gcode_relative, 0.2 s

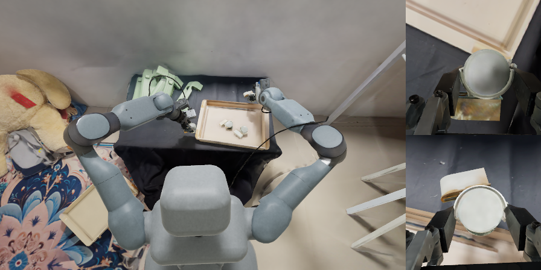R 725 -334 485, 62 6 -78, 9 -100 0, 50. L 529 27 484, 10 -41 -91, -97 -25 0, 50. Camera -84 -11 1525, 48 -2 -88, -4 -100 0

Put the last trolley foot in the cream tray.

T1 G91 G1 X-28.1 Y0.9 Z-1.3 A-0.2 B0.2 C-5.5 S32.1
T2 G91 G1 X7.1 Y-28.0 Z-0.6 A0.1 B0.1 C-1.8 S32.5
